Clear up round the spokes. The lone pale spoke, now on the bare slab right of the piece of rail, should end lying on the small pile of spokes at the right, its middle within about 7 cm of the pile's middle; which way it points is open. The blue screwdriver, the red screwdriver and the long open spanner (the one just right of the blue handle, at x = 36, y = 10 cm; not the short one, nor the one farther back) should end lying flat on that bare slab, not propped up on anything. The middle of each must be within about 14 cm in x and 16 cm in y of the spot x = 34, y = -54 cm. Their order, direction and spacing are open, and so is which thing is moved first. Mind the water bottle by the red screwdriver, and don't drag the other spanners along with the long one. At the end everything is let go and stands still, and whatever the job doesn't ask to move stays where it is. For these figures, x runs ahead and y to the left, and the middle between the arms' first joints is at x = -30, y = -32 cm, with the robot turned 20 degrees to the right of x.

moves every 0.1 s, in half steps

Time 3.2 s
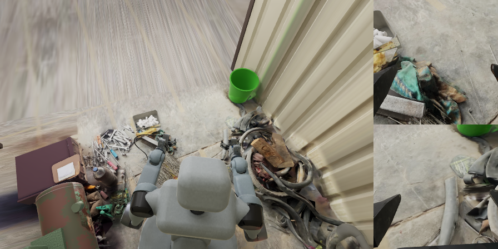C561 R586850415499557582600496505102e595806263 L474858422518562577597504474101e437808278

L513526508488496501479
L528552515478492505478
L539554521478492503484
L537558520476492503474e410468622
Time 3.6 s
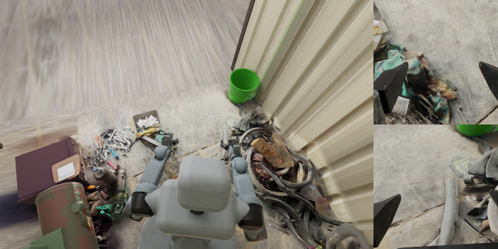C561 R586850415499557582600496505102e595806263 L480867424513572568598500480077e437808290

L525562519473494509478e428462632
L531558520477496509485
L531558520477494507475
L532564518474492503477e517474605
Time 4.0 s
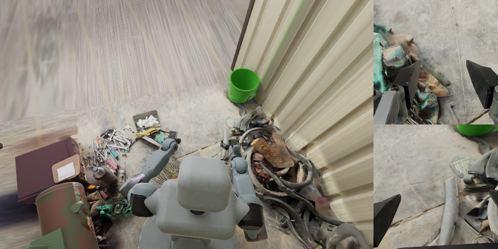C561 R586850415499557582600496505102e595806263 L487879427508584553599500485047e432803312

L527556523476494505484e524472600
L523558521478494505473
L525564519478492505477
L522564515480492502484e553480570
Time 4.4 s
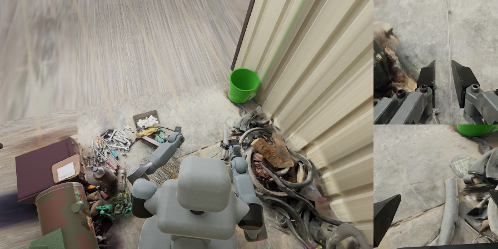C561 R586850415499557582600496505102e595806263 L494891430505592540599499490017e440800328

L507538511488496503500e524478551
L497532510494498503500
L503536508496498502500
L507536505494498503500
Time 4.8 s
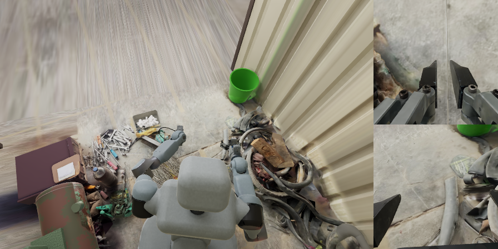C561 R586850415499557582600496505102e595806263 L496898432503593535600500492015e445797335

L507528505e510478535
L503520506e500474536
L493516507
L497516504
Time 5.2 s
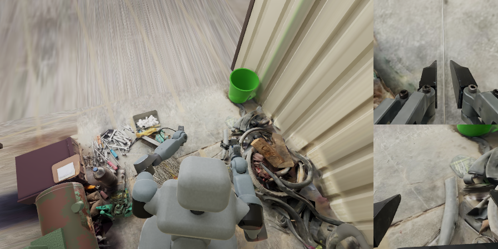C561 R586850415499557582600496505102e595806263 L497902433503594534600500492015e447793340

L500514504
L502514502e503484522
L500514502e501480524
L495508507
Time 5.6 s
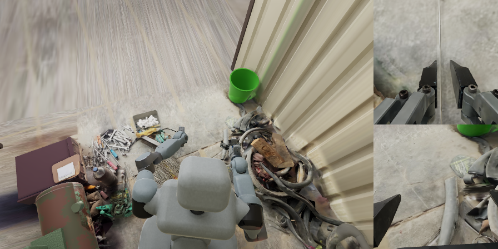C561 R586850415499557582600496505101e595806263 L498904433503594534600500492015e448791343

L495504505
hold
hold
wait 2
L498502500498498498500
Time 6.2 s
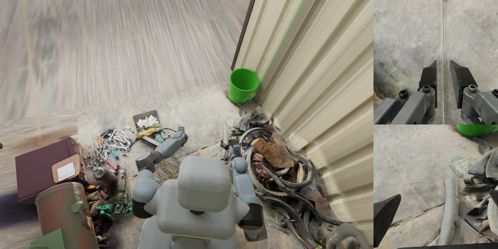C561 R586850415499557582600496505101e595806263 L497905433502594534600500492015e449791344

L496506500
L496506500
L498504500
L500504500e496486515
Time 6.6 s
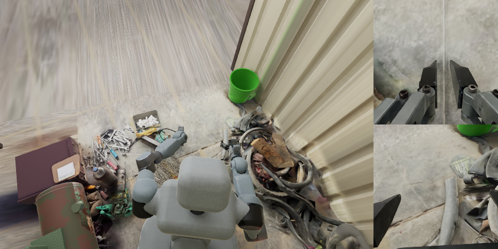C561 R586850415499557582600496505101e595806263 L498906433503594533600499493015e449791344

Le496484517
L492502503
L494504501
L496506500
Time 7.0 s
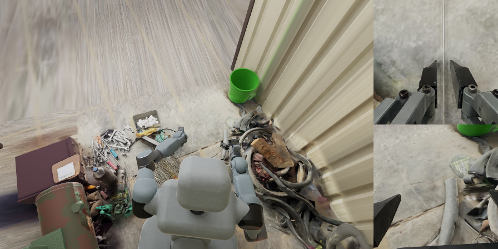C561 R586850415499557582600496505101e595806263 L497906434503594533600500493015e449789346

L498506500
L498508496e499490512
L500500500
L500500500500500500500
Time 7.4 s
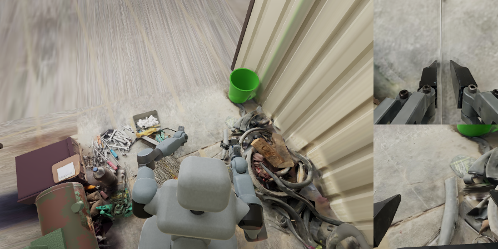C561 R586850415499557582600496505101e595806263 L498906434503594534600499493015e449787348

hold
hold
L500504498
L500504498
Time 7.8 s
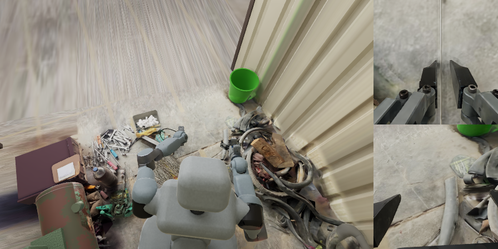C561 R586850415499557582600496505101e595806263 L498906435503594534600499493015e449787348

L498504496500500500495
L500506496500500500495
L500506496500500500493
L498504496498500500495
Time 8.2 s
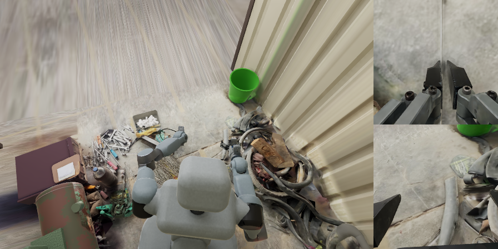C561 R586850415499557582600496505101e595806263 L498907435504594534600499494005e449787348

L500504496498500500495
L500502496
L501502496
L501502496
L500502496
L500502496
L500502496
L500502496
L500502496
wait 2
L524480495
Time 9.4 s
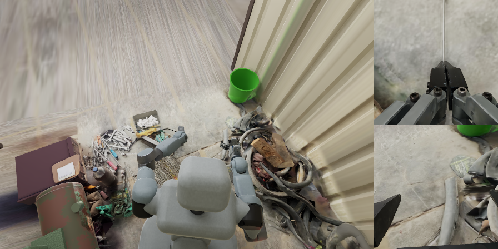C561 R586850415499557582600496505101e595806263 L498906434503594534600499494002e449787347

L548460494
L558432467
L549416438
L530446452
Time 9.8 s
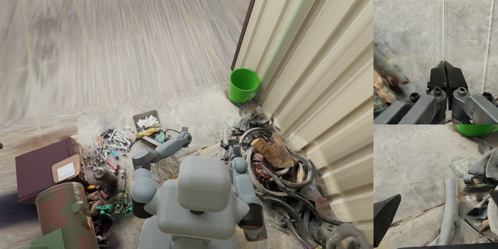C561 R586850415499557582600496505101e595806263 L505895426502594533600500494002e443788345

L526478485501504496500e486494502
L506494503e497490510
L497496508
L501496506
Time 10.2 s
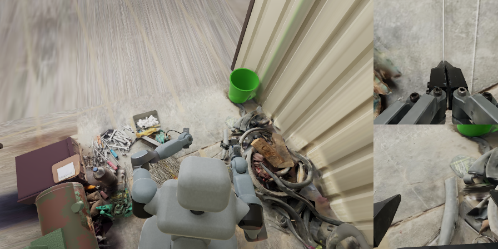C561 R586850415499557582600496505101e595806263 L507894424503594533600499493002e441788345

L501496506
L501496506
L501496506
L501496506
L500498504
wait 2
L511486478
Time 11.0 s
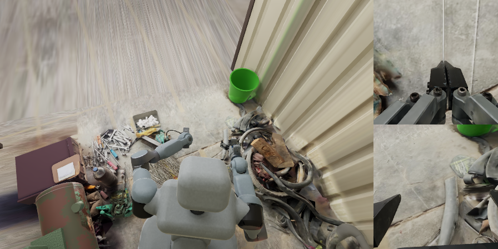C561 R586850415499557582600496505101e595806263 L507893425503594534600499494002e441788345

L522472453
L536468435
L529478454
L533488456
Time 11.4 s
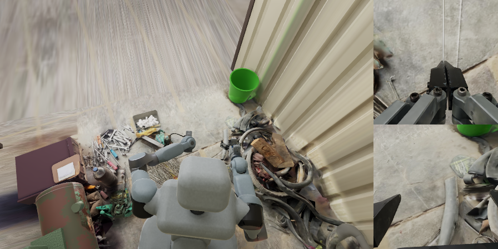C561 R586850415499557582600496505101e595806263 L512888415503594534600499493002e438789342

L534494447500502500500e499506494
L544500432e505510491
L544502434
L546504434
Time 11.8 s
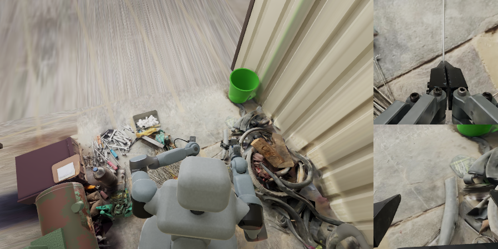C561 R586850415499557582600496505101e595806263 L519888404503594534600499493002e439791340

L548506434
L546508434
L544508434
L544508434498502502500
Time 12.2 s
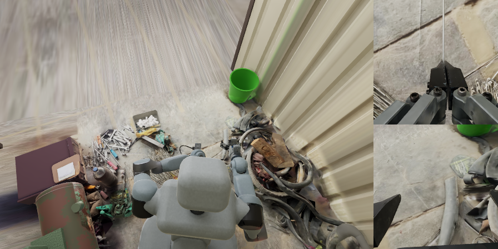C561 R586850415499557582600496505101e595806263 L528889392503594534600499493002e443795336

L544506434
L546506434
L542508434
L542508434
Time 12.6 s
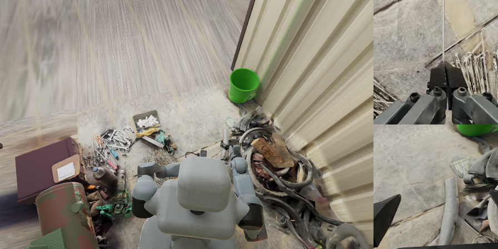C561 R586850415499557582600496505101e595806263 L536890380503594534600500492002e449799333

L544506434500502500500
L542506434
L542512434
L542516434
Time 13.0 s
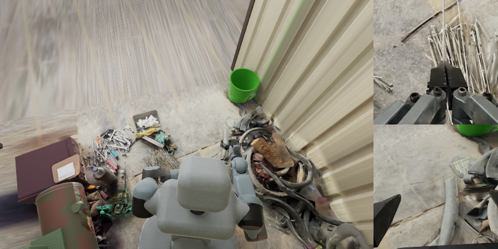C561 R586850415499557582600496505101e595806263 L545891368503594534600500492002e455802328

L539520437498502500500
L528528448
L520534463
L514532470
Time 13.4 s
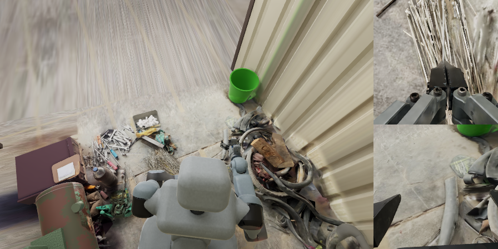C561 R586850415499557582600496505101e595806263 L551896360504594534600499491002e461804324

L511526474
L507522479
L508518483
L504512487
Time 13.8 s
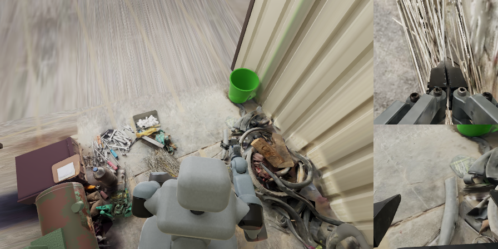C561 R586850415499557582600496505101e595806263 L553900356503594534600500491002e464805323

L505510489
L503512490
L504514487
L505514489
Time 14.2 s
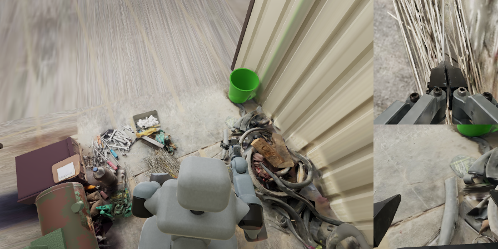C561 R586850415499557582600496505101e595806263 L554902355503594534600500491002e465806322

L505512491
L501506494
L499504494e503498508
L500502496e501496508
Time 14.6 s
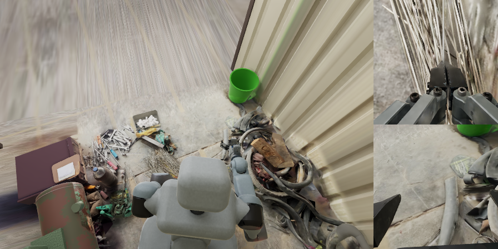C561 R586850415499557582600496505101e595806263 L555903354503594533600500491001e466806322

hold
hold
L500500500500502502518
L500500500500502502517
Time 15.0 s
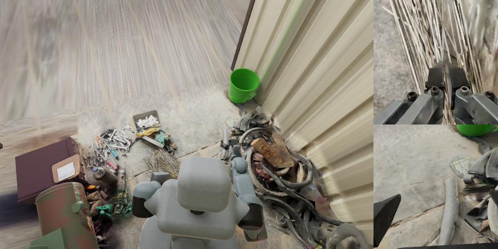C561 R586850415499557582600496505101e595806263 L554903354503594534600500490005e466805322

L500500500500500500513
hold
hold
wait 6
L498466498
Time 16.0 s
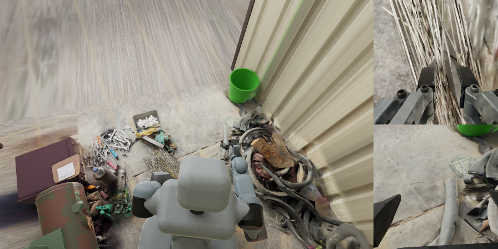C561 R586850415499557582600496505101e595806263 L554902354503594534600501491017e465805323

L496434500
L469418512500496498513
L436416524502492498513
L425440525502492500519
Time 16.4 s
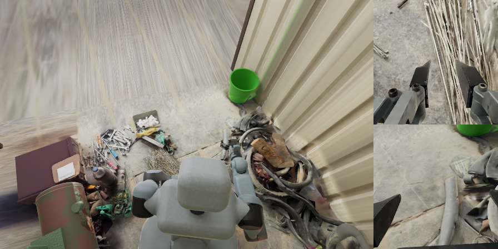C561 R586850415499557582600496505101e595806263 L544889357501594534600501495030e455804325

L442456519502494498512
L442466517502492498507
L462478515
L462484515500496500500
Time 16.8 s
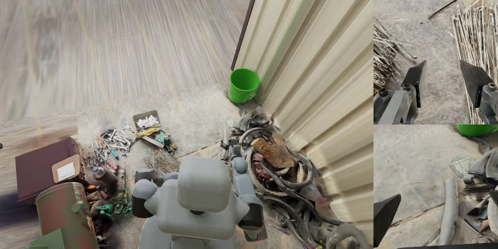C561 R586850415499557582600496505101e595806263 L534883359500594534600500499039e443802325

L446488517500494500500
L429488525502492502500
L434492520502492500500
L436496518500492498500
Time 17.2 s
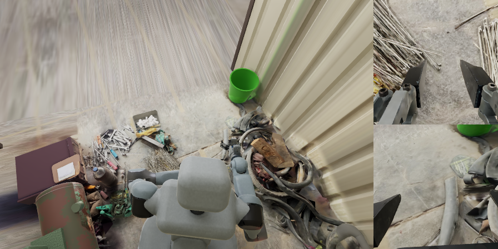C561 R586850415499557582600496505101e595806263 L520882364498594535600500505039e433799325

L432498517500492500500
L434498518500492500500
L433500516500492500500
L432500519502492500500
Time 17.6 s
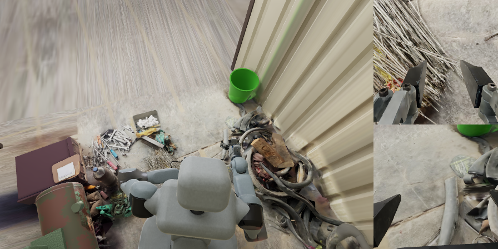C561 R586850415499557582600496505101e595806263 L507882367496594535600501510039e423795323

L433500516500492500500
L433500514500492500500
L434498518500492500500
L432500517500492500500
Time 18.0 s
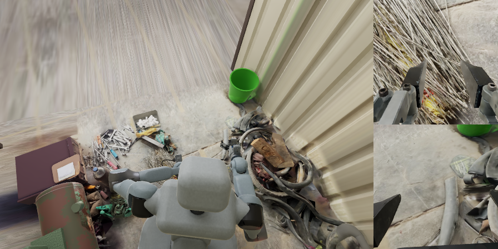C561 R586850415499557582600496505101e595806263 L492882371494594535599500516039e412789320

L432498519502492500500
L432500517500492500500
L433500516500492500500
L430500519500492502500
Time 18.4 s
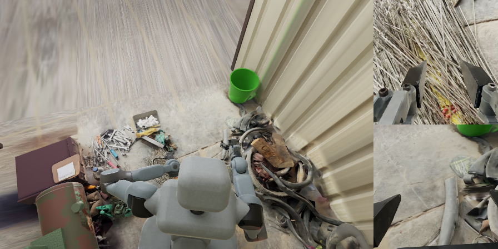C561 R586850415499557582600496505101e595806263 L480882375492593535598500521039e405783318

L432502517500492500500
L432500519500492500500
L426502519500490502500
L428502519500492502500
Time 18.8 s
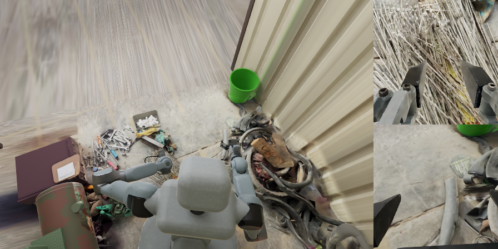C561 R586850415499557582600496505101e595806263 L464882379490593535596500528039e397776315

L428502517500492502500
L426502517500492502500
L428504517500492500500
L426504519500490502500e479480478
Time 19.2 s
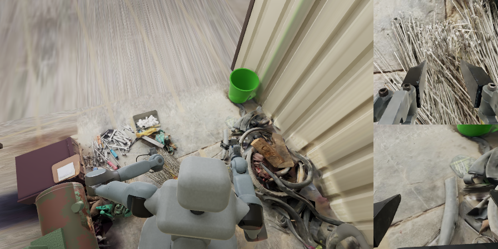C561 R586850415499557582600496505101e595806263 L450882383488593534594500533039e392770312

L424502520500490502500e483482480
L428502517500492500500
L424502518500492502500
L426504517500490502500
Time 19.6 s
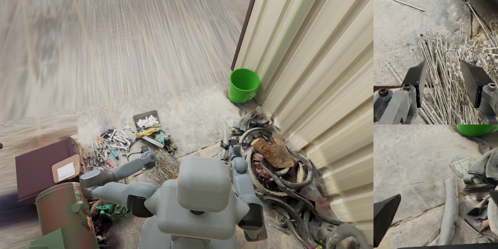C561 R586850415499557582600496505101e595806263 L436882387486593534592499539039e388765309

L426504517500490502500
L424502518500492502500
L424502518500492502500
L426502517498490502500
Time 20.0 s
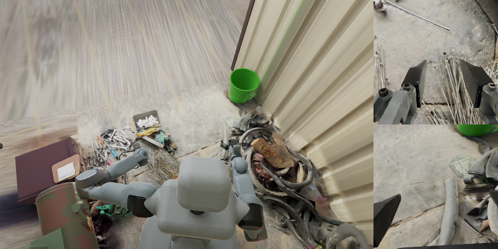C561 R586850415499557582600496505101e595806263 L424882391484593534590500544039e386762308

L426504517498490502500
L424504523500492502500
L422504522502492502500
L422504522502490502500
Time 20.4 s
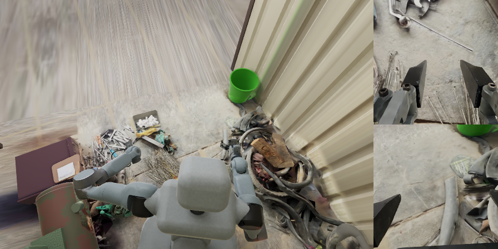C561 R586850415499557582600496505101e595806263 L408883395481593533587500549039e385759307

L422506520500490502500e499504492
L424508520500490500500e501508494
L426512517500490500500
L425516515498490502500
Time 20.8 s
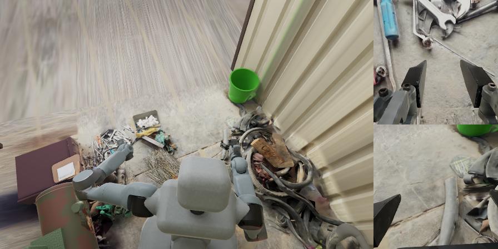C561 R586850415499557582600496505101e595806263 L394885398479593532584500555039e385760307

L428516517500492502500
L428514521502492500500
L424516520500490502500
L426516519500490502500
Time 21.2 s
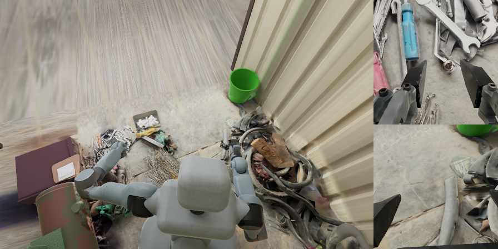C561 R586850415499557582600496505101e595806263 L380888402478592531581500559039e386762309

L455510514500494500500
L459510509500494502500
L463512513
L459512511500494500500
